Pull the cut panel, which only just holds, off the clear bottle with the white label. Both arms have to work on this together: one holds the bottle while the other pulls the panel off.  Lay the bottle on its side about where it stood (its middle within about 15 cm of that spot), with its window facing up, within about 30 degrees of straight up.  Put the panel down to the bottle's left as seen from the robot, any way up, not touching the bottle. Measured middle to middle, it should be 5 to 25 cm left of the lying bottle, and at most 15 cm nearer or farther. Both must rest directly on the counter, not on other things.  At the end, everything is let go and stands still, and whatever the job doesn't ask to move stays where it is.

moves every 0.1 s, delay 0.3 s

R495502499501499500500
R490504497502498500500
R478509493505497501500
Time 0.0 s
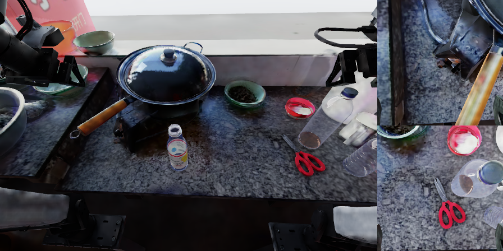C549 R594563332505587549600498492098 L417563341506589546600497492098

R467510490508495501500
R474504493508497501500
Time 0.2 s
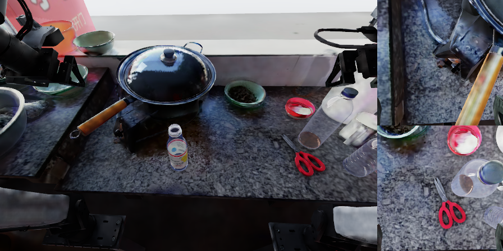C549 R594564332505588548600498493098 L417563341506589546600497492098

R475502495509497502500
R473505498510498502500
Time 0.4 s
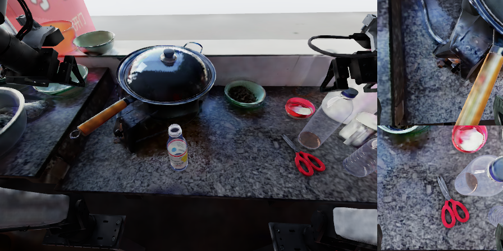C549 R590567330503588548600499496098 L417563341506589546600497492098

R466512494510496502500
R462510493511496503500
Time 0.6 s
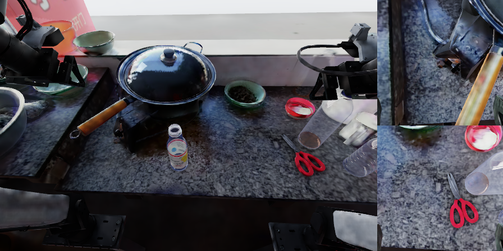C549 R584568328500586551600500500098 L417563341506589546600497492098

R464507494513497503500
R466507497512498503500
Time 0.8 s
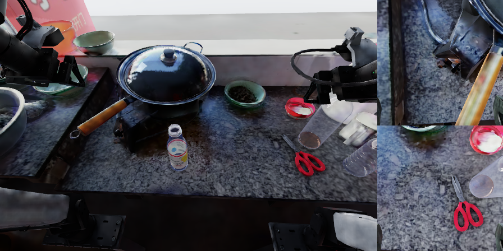C549 R580571327498584554600500503098 L417563341506589546600497492098

R466509497512499503500
R466508498512500504500
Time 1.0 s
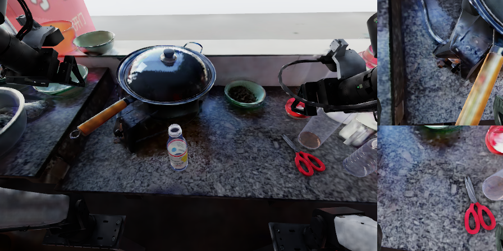C549 R573574324494582557600501509098 L417563341506589546600497492098

R467508498512500504500
R468506498513501505500
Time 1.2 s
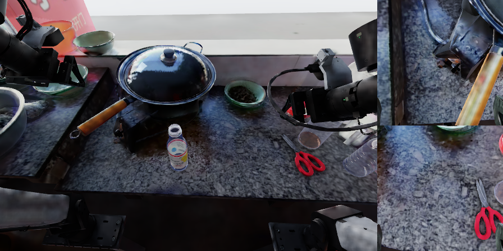C549 R566577322490580559599501514098 L417563341506589546600497492098

R467506499513501505500
R467506499513501505500
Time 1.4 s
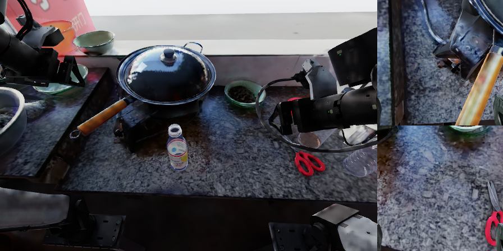C549 R559580320487578562598501519098 L417563341506589546600497492098

R467505499513501505500
R466505499514502506500
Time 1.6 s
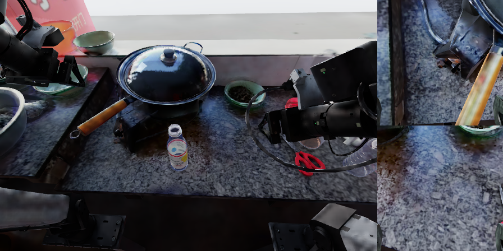C549 R555582319485576563598501522098 L417563341506589546600497492098

R466504499514502507500
R466504500513502507500
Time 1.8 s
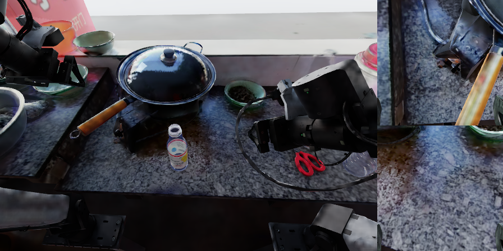C549 R547586317481572566596501527098 L417563341506589546600497492098

R465504500513501507500
R464505500513501507500
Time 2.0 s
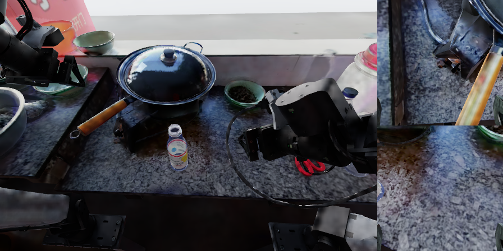C549 R541589315478569569595500531098 L417563341506589546600497492098

R462506498513500507500
R461504498513499508500
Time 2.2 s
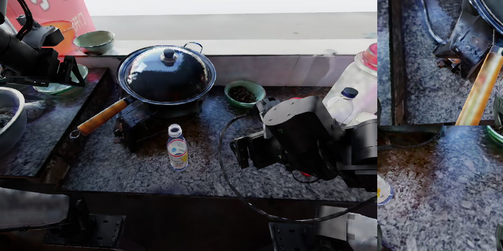C549 R535591313474565571594500534098 L417563341506589546600497492098

R462503498512499509500
R461501498512499510500
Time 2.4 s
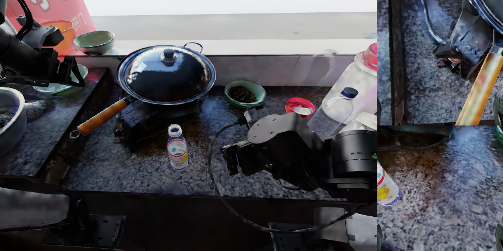C549 R529595312472562573593498537098 L417563341506589546600497492098

R461501497512499509500
R467499498510499508500
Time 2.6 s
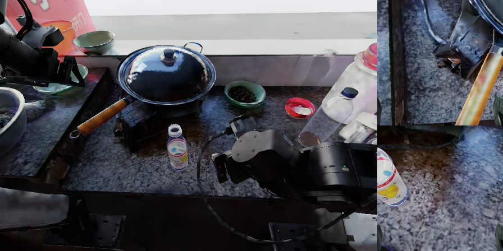C549 R524598310470560574592497539098 L417563341506589546600497492098

R472497498509499508500
R477495500509500508500
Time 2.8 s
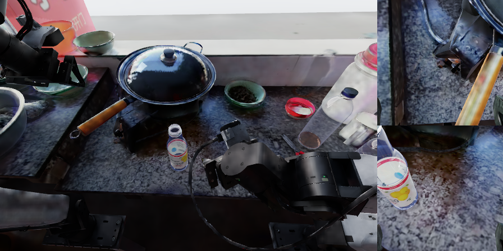C549 R519600309467556576591497542098 L417563341506589546600497492098

R479496499508500506500
R484497499507500504500
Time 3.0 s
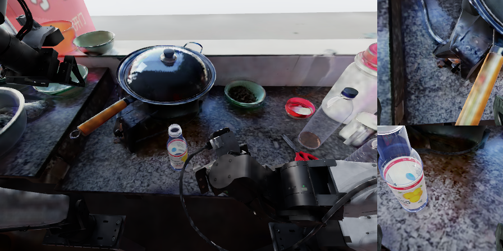C549 R512603308464552577589497545098 L417563341506589546600497492098

R487496500506500504500
R489496500506500504500
